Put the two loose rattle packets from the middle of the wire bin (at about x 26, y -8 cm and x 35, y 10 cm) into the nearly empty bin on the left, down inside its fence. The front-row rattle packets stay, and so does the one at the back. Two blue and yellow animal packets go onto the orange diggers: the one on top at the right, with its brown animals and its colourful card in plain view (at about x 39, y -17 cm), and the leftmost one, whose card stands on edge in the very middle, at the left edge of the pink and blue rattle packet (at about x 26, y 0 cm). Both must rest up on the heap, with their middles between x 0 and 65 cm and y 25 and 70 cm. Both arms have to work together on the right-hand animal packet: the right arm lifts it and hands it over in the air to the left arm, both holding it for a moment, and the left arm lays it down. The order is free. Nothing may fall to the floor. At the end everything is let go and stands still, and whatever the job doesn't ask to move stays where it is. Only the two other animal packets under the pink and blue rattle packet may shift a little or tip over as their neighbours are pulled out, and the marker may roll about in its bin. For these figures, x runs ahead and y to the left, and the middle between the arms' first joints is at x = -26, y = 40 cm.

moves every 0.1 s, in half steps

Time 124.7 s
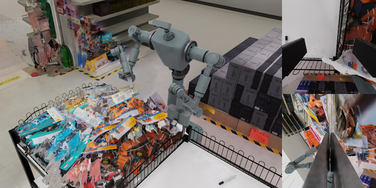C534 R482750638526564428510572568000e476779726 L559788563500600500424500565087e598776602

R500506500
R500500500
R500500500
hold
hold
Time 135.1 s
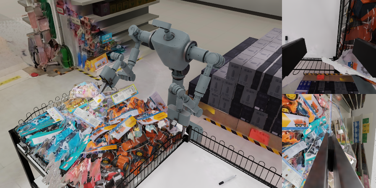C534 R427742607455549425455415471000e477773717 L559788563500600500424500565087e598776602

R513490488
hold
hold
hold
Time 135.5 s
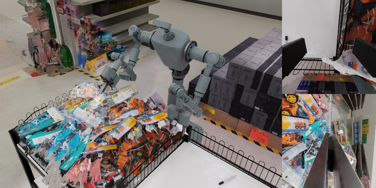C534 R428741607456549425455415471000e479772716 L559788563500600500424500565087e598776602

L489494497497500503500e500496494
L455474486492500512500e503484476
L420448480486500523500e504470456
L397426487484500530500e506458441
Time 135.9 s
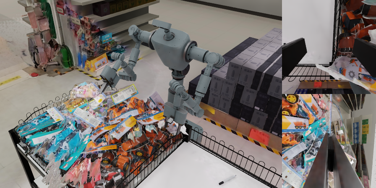C534 R428741607456549425455415471000e479772716 L547781561488599494424495565087e599772596

L388418504488502532500e509448435
L394418522494504529500e511444434
L412428536499504525500e510448443
L435446539502502520500e511458455
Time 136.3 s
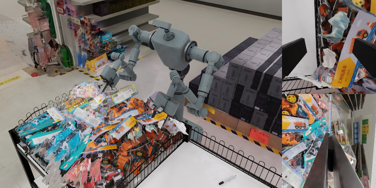C534 R428741607456549425455415471000e479772716 L525766566468594491427481566087e601762584

L466470528502502511500e507472472
L490488509e502488490
hold
hold
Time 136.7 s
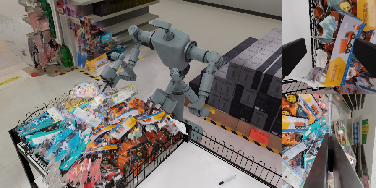C534 R428741607456549425455415471000e479772716 L523763568464593492428478566087e602759581

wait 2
L491498502501498501500e496498501
L467496508507492507500e491498502
L435494515511484515500e486498505
L410488522514480522500e480500507
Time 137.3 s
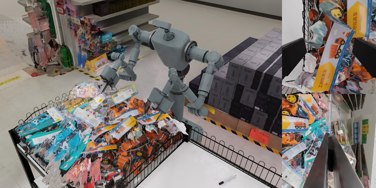C534 R428741607456549425455415471000e479772716 L513762571457590494425468559087e600759582

L389482529523476528500e475500511
L375476534528470531500e471500513
L365468541532468533500e467498514
L361462546536470535500e468498515
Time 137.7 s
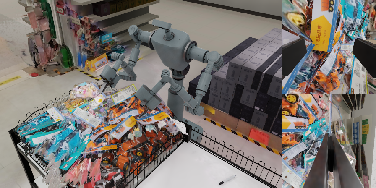C534 R428741607456549425455415471000e479772716 L485755578437577500426440531087e593759585

L364456549540472536500e468498515
L372450552542474535500e466498517
L384448550542476529500e466496517
L398450548541480528500e468494515
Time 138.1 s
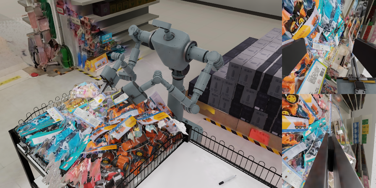C534 R428741607456549425455415471000e479772716 L458744589419558508442419494087e587758588

L413452543535484525500e475496514
L433462536530488519500e478496512
L452470527523492514500e484496509
L472484517515496508500e491498505
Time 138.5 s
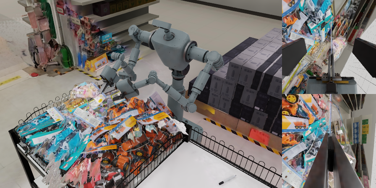C534 R428741607456549425455415471000e479772716 L445736595411544511454415472087e583757590

L490494507e496498501
hold
hold
hold
hold
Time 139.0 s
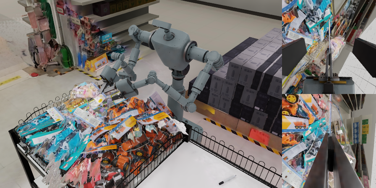C534 R428741607456549425455415471000e479772716 L444736596411544511455415471087e582757590

L490506504500500500460
L479512503500500500460
L474514504499500499468e471512534
L476512506499500499487e469514541
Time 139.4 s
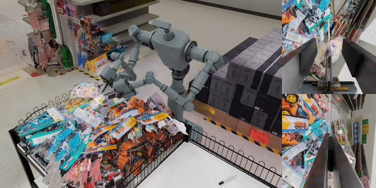C534 R428741607456549425455415471000e479772716 L441737596411544511455415472046e579757593

L480508507501502501494
L480510505
L477512502
L474512504e479502524
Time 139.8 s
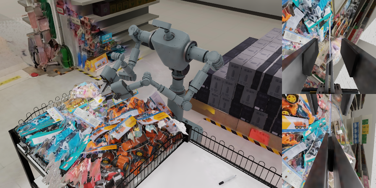C534 R428741607456549425455415471000e479772716 L436740597411544512455415472041e576758597

L474512504e477502526
L479510503
L490506501500500500460
L499502501500500500460
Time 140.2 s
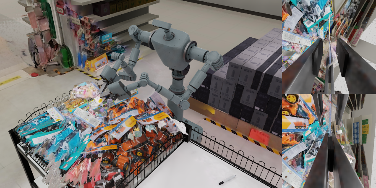C534 R428741607456549425455415471000e479772716 L432742598411544512455415472013e573758600

L500500500500500500476
hold
hold
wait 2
R500500500500500500536
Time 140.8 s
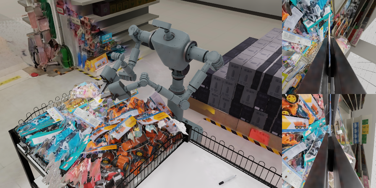C534 R428741607456549425456415471007e479772716 L432742598411544512455415472001e573758600

R500500500500500500536
R499500499500500500522
hold
hold
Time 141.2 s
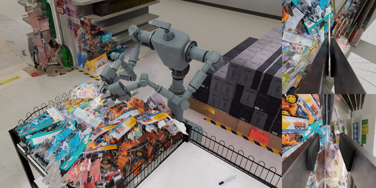C534 R428741607456549425456415471036e479772716 L432743597411544512454416472001e573758600

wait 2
R505494509
R512490519
R513486521e487504506
R512486519e484504506
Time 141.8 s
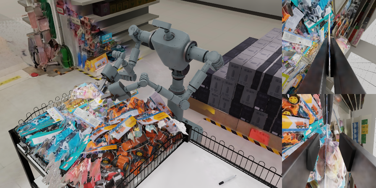C534 R430739610456549425456415471036e479772716 L432743597411544512454416472001e573758600

R510488518
R505494509
R505494509
R508492512
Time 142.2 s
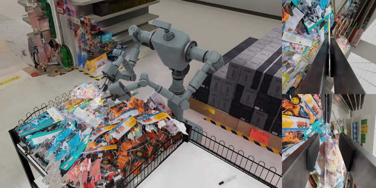C534 R431737613456548425456415471036e479773717 L432743597411544512454416472001e573758600

R508490512
R508492512e491502502
R507492510e491502502
R504492510
